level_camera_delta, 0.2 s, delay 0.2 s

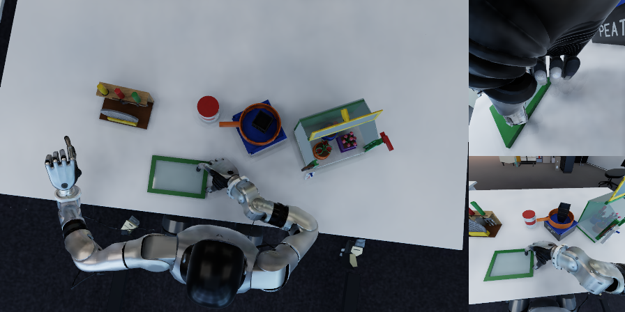R -86 1448 145, -54 80 -26, 42 -2 -91, 51, tips -16 -65 136, -16 -129 133, 0 -81 80, 14 -82 76, 29 -85 72. L -445 1323 224, -9 26 96, 10 -96 27, 53, tips -11 59 137, -13 126 133, -1 80 80, 14 84 74, 31 84 74. Camera 1461, 0 99 15, 100 0 0

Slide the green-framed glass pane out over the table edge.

R552511484494503496498t500500500 L500500500500500500499t500501500i500500500r500500500
